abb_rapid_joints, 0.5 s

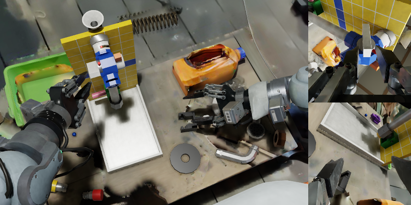R joints -50 10 -21 103 -1 34 -11, 378 -190 108, 36 81 -46, 73 6 68, 69. L joints 45 -55 -11 -136 -142 -28 -68, 458 32 311, 66 -55 -52, 60 -4 80, 24. Camera 100 30 984, 35 -15 -92, -39 -92 0
T_ROB_R: MoveAbsJ [-50.4,9.8,-21.3,102.9,-0.8,34.2,-11.5], vmax, fine, tool0;
T_ROB_R: g_MoveTo 69.2;
T_ROB_L: MoveAbsJ [44.9,-55.1,-10.7,-135.6,-141.6,-27.9,-67.8], vmax, fine, tool0;
T_ROB_L: g_MoveTo 23.8;

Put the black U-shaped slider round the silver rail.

T_ROB_R: MoveAbsJ [-49.6,11.3,-23.5,97.6,21.4,30.9,-27.4], vmax, fine, tool0;
T_ROB_R: g_MoveTo 69.5;
T_ROB_L: g_MoveTo 24.0;
